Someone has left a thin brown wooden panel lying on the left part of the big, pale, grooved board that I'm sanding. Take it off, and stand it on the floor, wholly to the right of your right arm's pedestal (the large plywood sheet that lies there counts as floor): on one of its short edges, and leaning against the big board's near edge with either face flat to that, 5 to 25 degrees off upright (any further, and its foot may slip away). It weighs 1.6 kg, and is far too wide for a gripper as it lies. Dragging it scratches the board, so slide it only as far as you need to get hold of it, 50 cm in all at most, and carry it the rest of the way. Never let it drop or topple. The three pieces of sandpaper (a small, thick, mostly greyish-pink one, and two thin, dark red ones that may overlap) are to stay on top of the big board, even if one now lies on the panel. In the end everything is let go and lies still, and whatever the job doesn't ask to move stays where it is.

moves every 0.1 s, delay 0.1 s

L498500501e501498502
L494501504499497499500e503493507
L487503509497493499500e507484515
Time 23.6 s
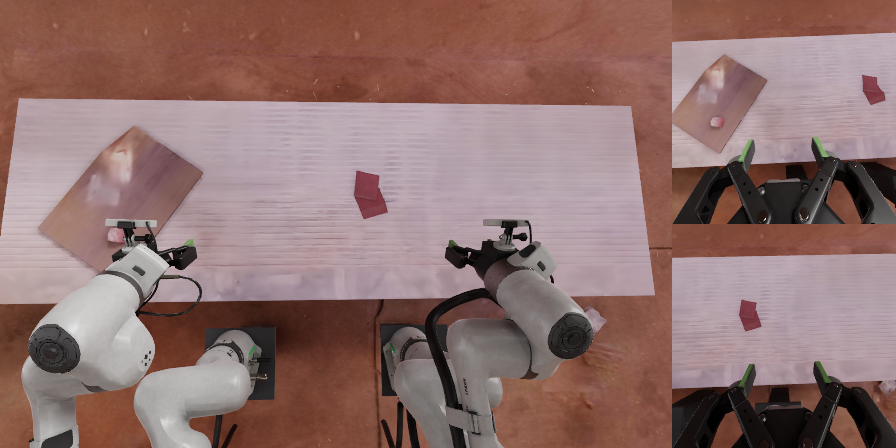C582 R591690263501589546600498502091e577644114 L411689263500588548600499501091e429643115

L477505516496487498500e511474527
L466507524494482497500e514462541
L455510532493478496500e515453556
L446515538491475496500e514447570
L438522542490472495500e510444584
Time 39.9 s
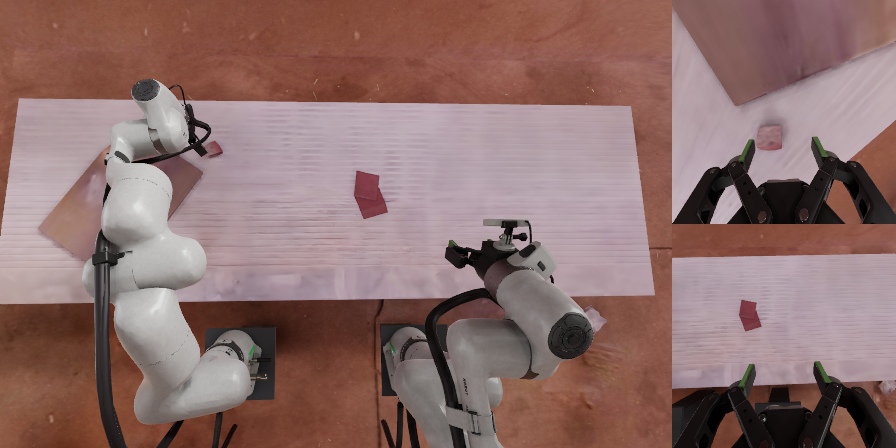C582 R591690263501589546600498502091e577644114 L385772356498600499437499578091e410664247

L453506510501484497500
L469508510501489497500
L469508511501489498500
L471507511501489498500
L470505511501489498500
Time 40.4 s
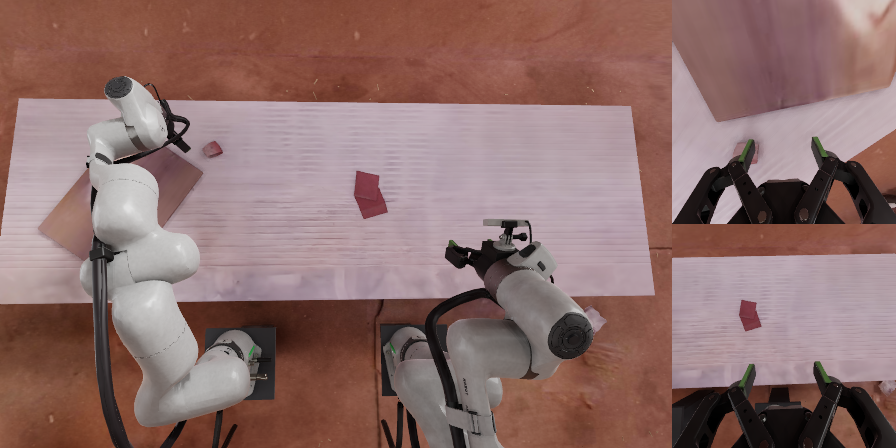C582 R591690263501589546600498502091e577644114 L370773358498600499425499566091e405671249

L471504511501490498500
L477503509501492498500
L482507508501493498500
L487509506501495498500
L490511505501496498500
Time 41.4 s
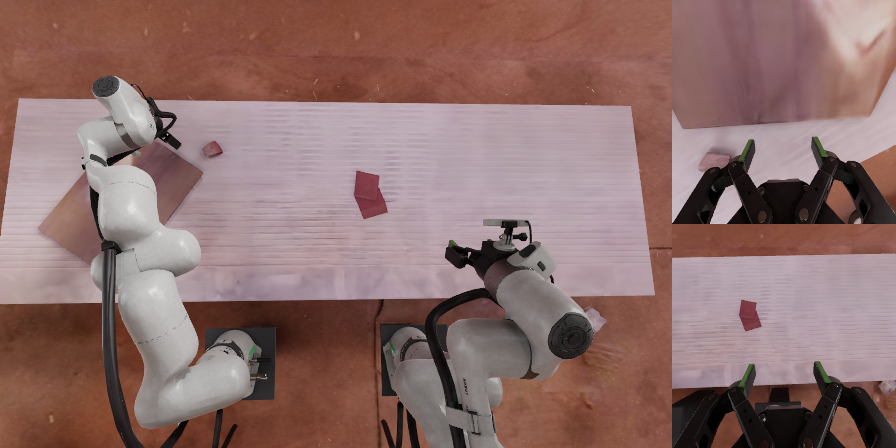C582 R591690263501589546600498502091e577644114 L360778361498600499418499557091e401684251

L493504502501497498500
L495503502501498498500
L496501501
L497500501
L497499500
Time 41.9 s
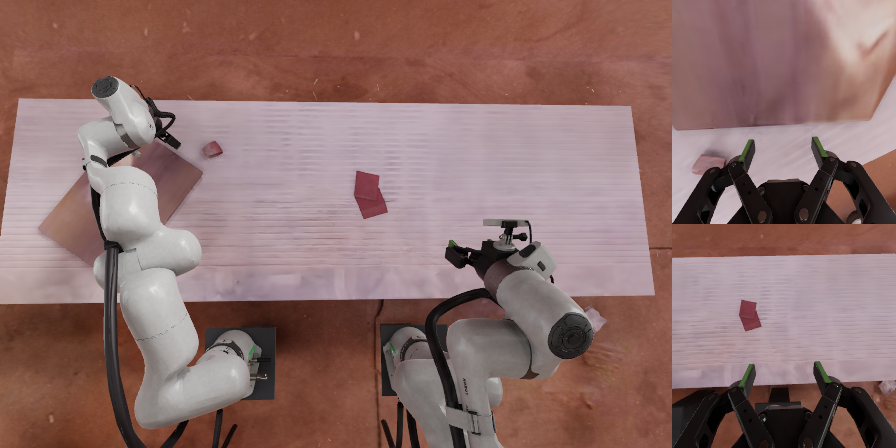C582 R591690263501589546600498502091e577644114 L359780361498600499417499556091e400686251

L497500500
L497500500
L497500500
L497500500
L497500500
L497501500
L496501500
L497501500
hold
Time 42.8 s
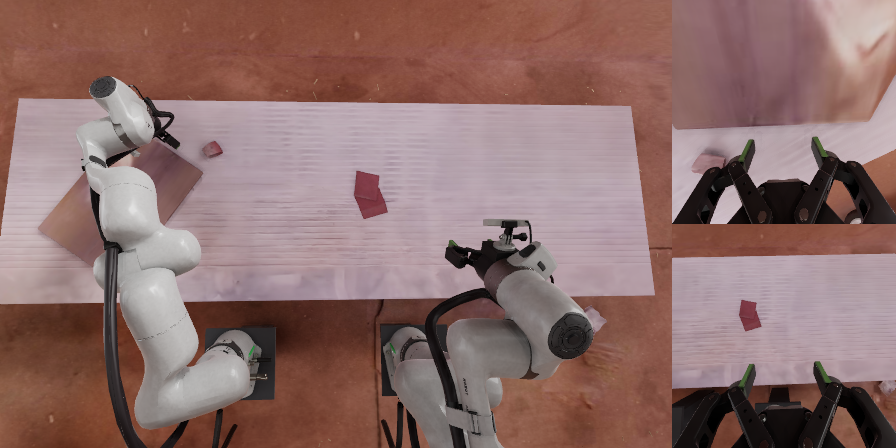C582 R591690263501589546600498502091e577644114 L358779361499600499416500555091e400687251

hold
hold
hold
L500503500
L500506501
L500507501
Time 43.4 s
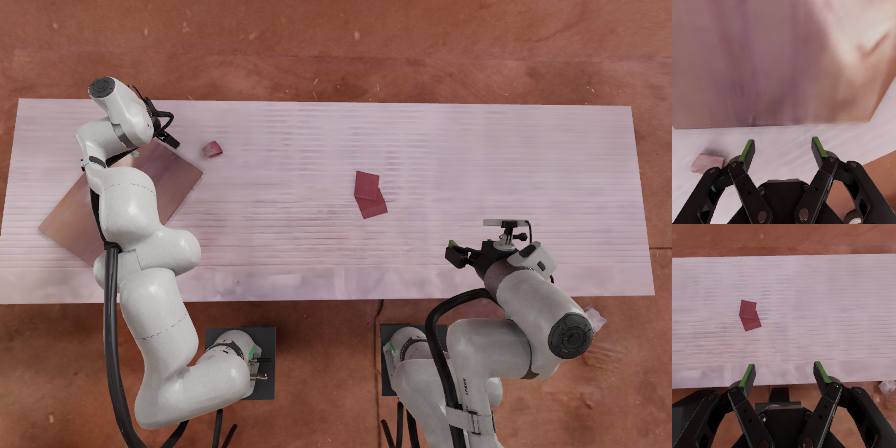C582 R591690263501589546600498502091e577644114 L358780361500600500416500555091e399688251

L501509502
L501509502
L501508502
L501509502
L501509502
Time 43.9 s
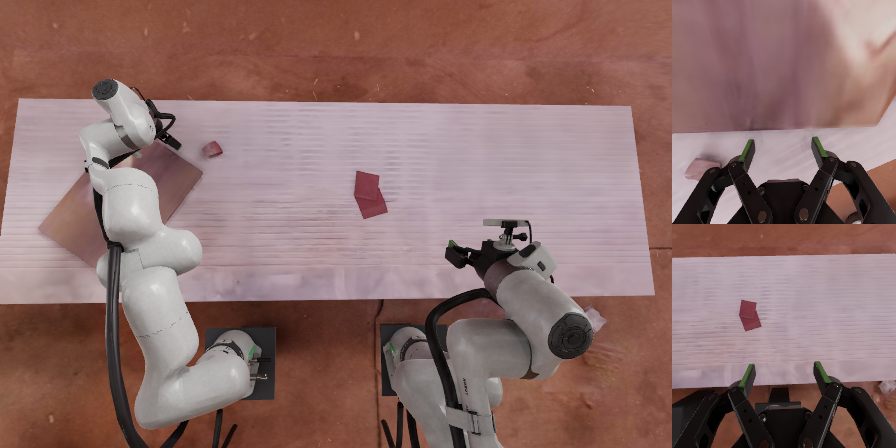C582 R591690263501589546600498502091e577644114 L358783361500600499416500555091e399690252

L500508502
L500508502
L500509503
L500508503
L500509503
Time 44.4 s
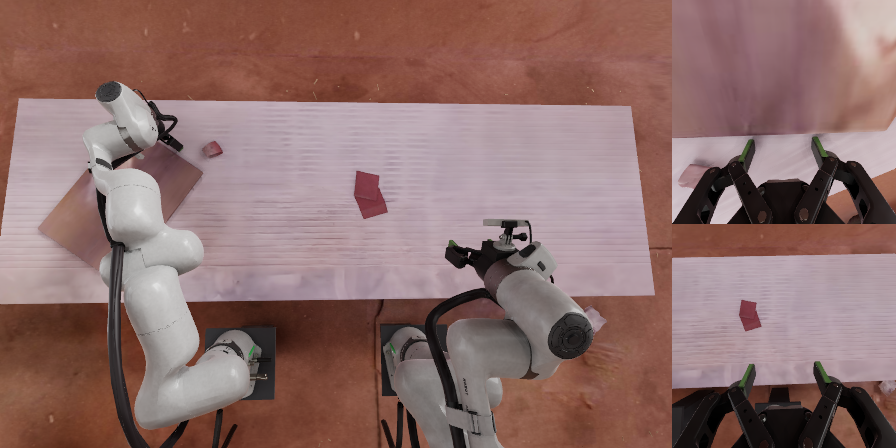C582 R591690263501589546600498502091e577644114 L359786361500600499416501555091e399692252

L500510502
L500500500
L500500500
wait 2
L498498495
L496497490
L493497481
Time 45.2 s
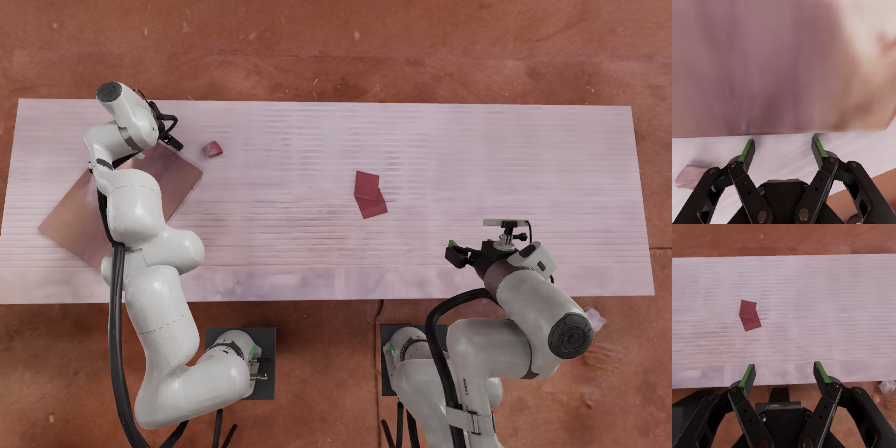C582 R591690263501589546600498502091e577644114 L358786362500600500416500555091e399691252

L490497472
L492497459499503499500
L495497448498505499500
L499497438498508499500
L500498428496508499500
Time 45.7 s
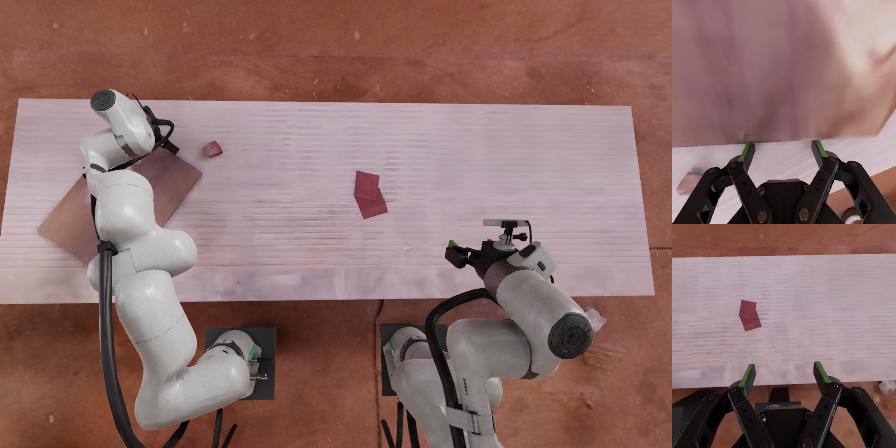C582 R591690263501589546600498502091e577644114 L355786357499600504417497556091e398681249

L500498421495509499500
L500498417495510499500
L500499416495511500500
L500498417496512500500
L500498418496512500500
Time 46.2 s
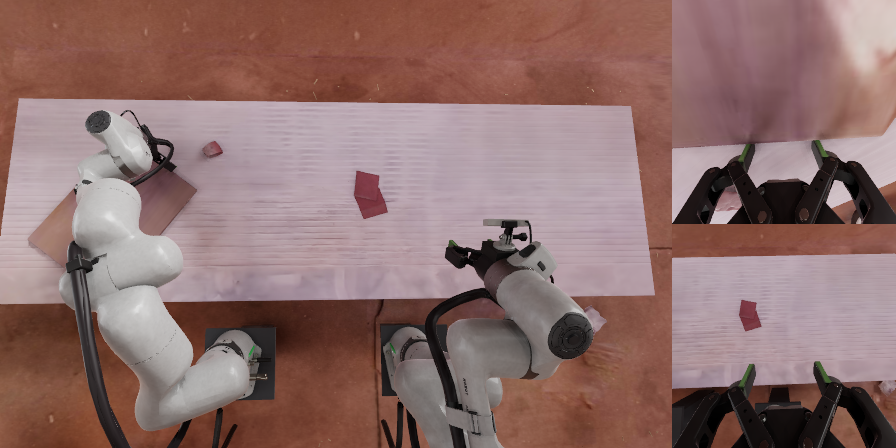C582 R591690263501589546600498502091e577644114 L354786340500600503421498561091e398665244

L499498419496512500500
L497498420496512501500
L500500500500500500500
L500500500
hold
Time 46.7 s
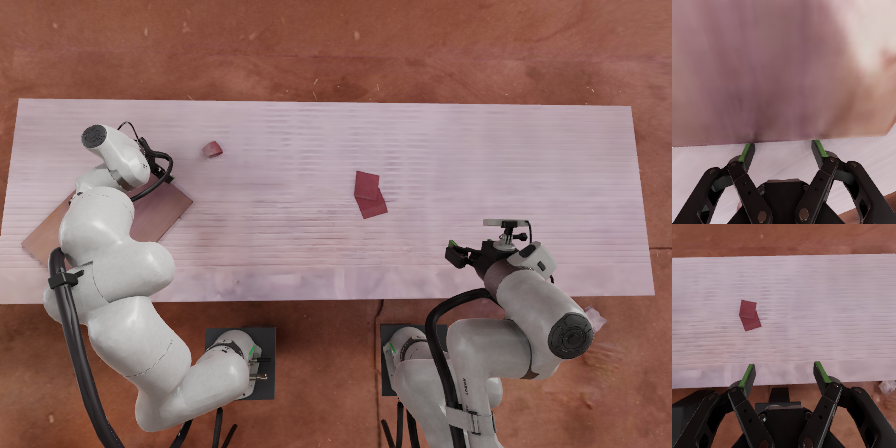C582 R591690263501589546600498502091e577644114 L353785334501600503423499563091e398659241

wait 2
L502501498
L502501498
L500499494
L498498490498500500500
L496498483497500501500
L493498476496500501500
L492498465496502501500
L491498454496503501500
L489498442496505501500
L488498433496506501500
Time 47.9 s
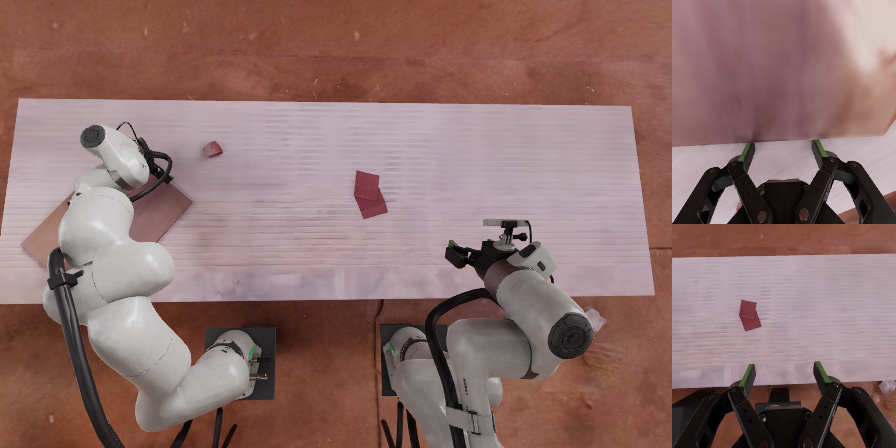C582 R591690263501589546600498502091e577644114 L352785332501600502423499564091e398657240

L489497429497508501500
L490495428497509501500
L491495430498510501500
L492495431498510502500
L492495432498511502500
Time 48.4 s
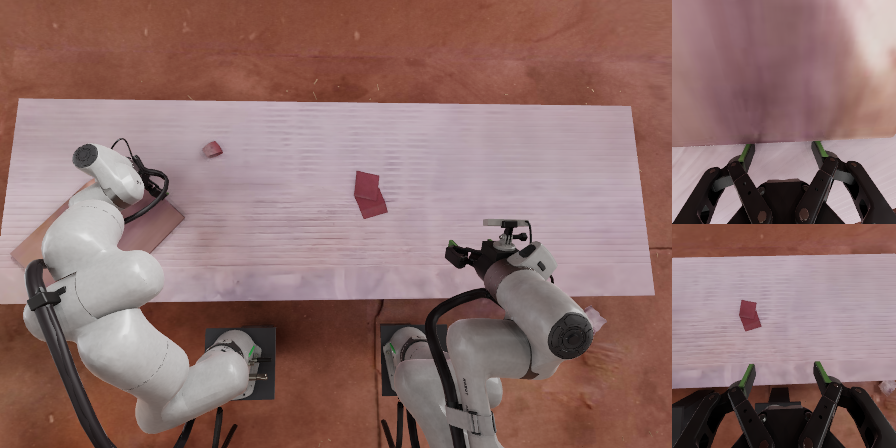C582 R591690263501589546600498502091e577644114 L349786316502600501427500568091e396650234

L493495433498511502500
L492495433498511502500
L491495434498511502500
L490495434498511502500
L490495434498511502500
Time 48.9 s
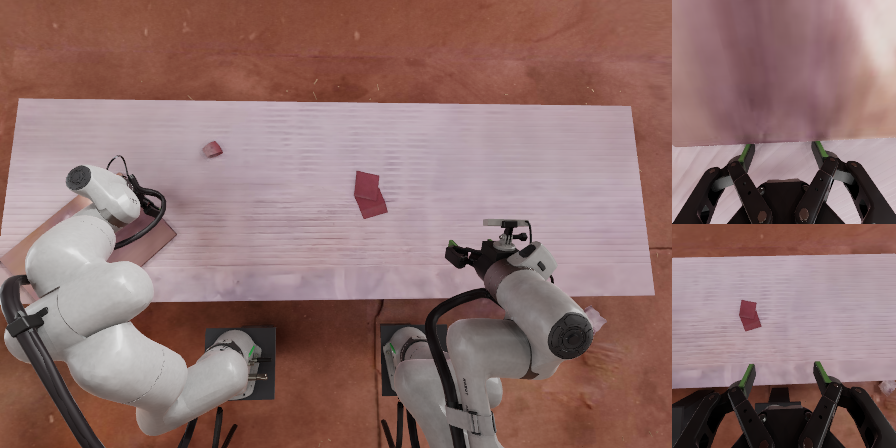C582 R591690263501589546600498502091e577644114 L346786302502600501432501573091e395644228

L489495435498512502500
L489495435499512502500
L488495436499512502500
L500500500500500500500
L500500500
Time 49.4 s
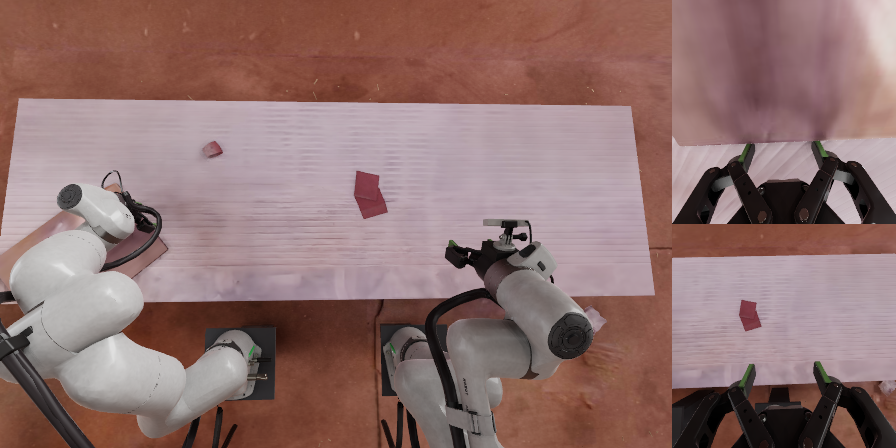C582 R591690263501589546600498502091e577644114 L343786291502600500436501577091e394641224

L502499504
L503500502
L504500500
L504500499
L505500499
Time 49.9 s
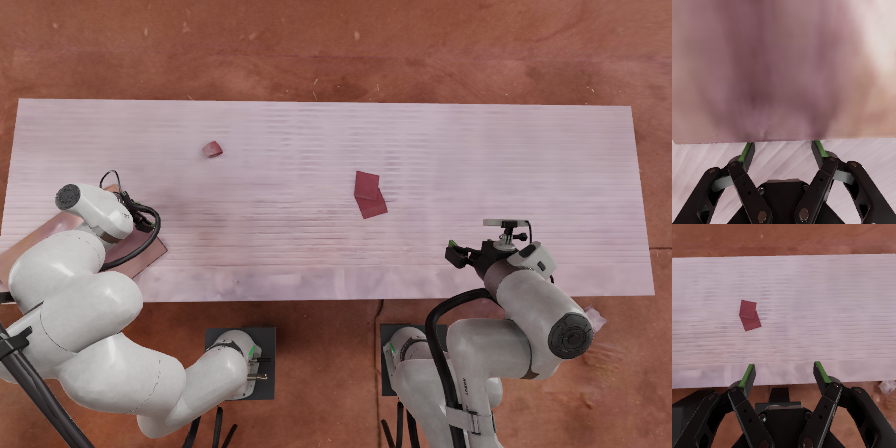C582 R591690263501589546600498502091e577644114 L342785292502600501435501576091e394641223

L503498497
L501496495
L497495490499501501500
L494495486
L491495478499502502500
L488495471499503502500
L486495463499505502500
L484495455499506502500
L483495449499506502500
L483494447499507502500
L484494447500508502500
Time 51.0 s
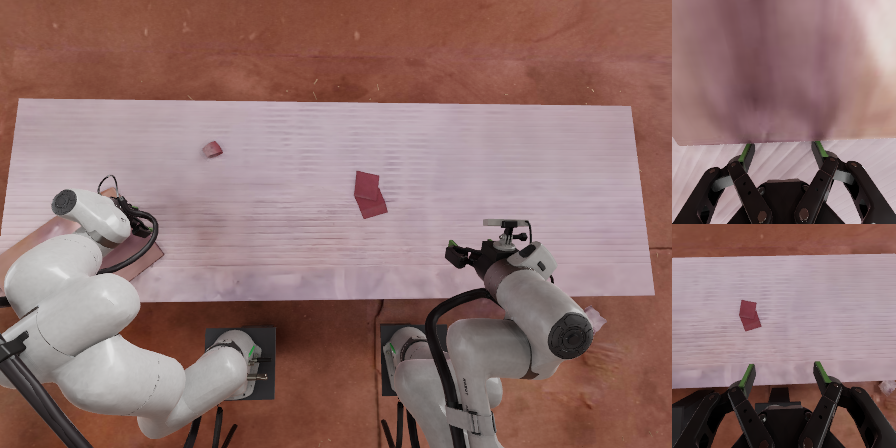C582 R591690263501589546600498502091e577644114 L339786285502600500438502578091e393640222

L486494448500508502500
L487494449500509502500
L487494451500509502500
L487494452500509502500
L487494453500509502500
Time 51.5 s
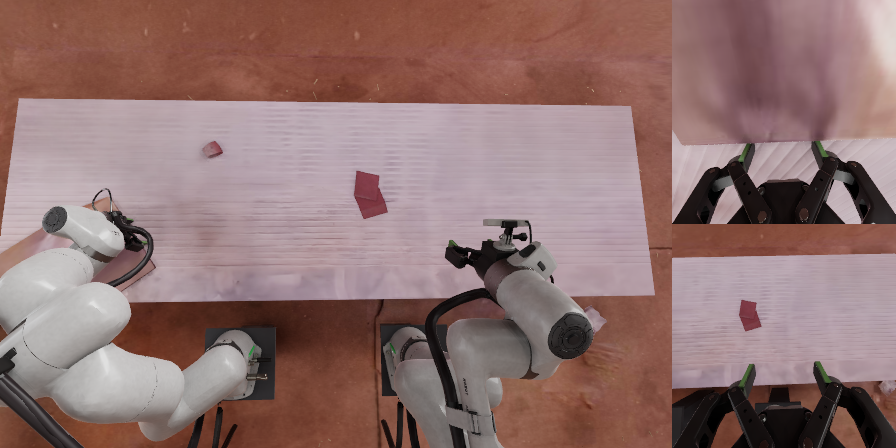C582 R591690263501589546600498502091e577644114 L335786274503600499443502582091e391637217

L489494461500508503500
L490494464500507503500
L491494467500507503500
L491494467500507503500
L491494468500507503500
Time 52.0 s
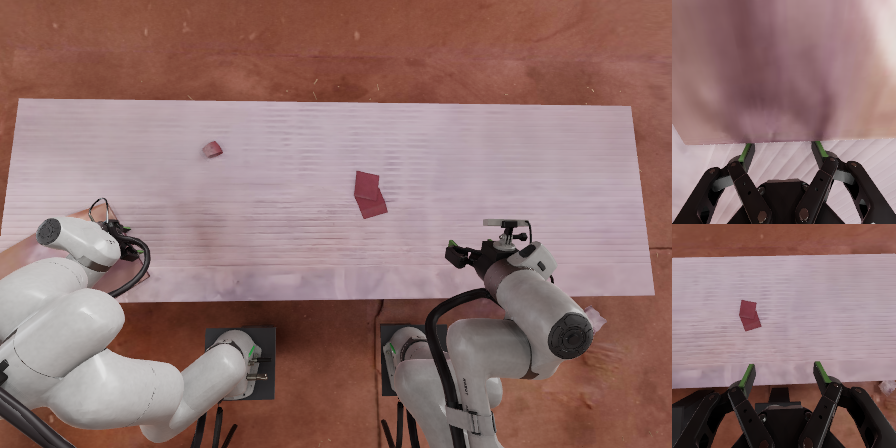C582 R591690263501589546600498502091e577644114 L333785268503600499446502584091e390636214

L491494471500507503500
L491494472500506503500
L491494472500506503500
L491494472500507503500
L491494471500507503500
